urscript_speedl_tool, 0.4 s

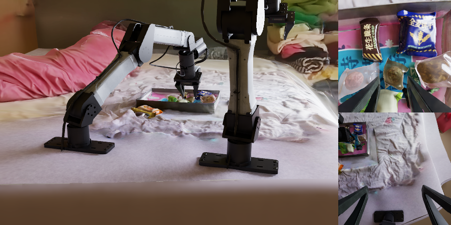R 293 110 1148, 14 88 46, 96 -1 -28, 98. L 81 379 1487, 10 94 33, 96 0 -28, 48. Camera 420, 0 29 96, 100 0 0

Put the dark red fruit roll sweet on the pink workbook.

speedl(in_tool([0.000, 0.000, 0.000, 0.00, 0.00, 0.00]), a=5) # right
rq_move(0) # right
speedl(in_tool([-0.111, -0.085, -0.137, -0.03, -0.35, 0.22]), a=5) # left
rq_move(119) # left
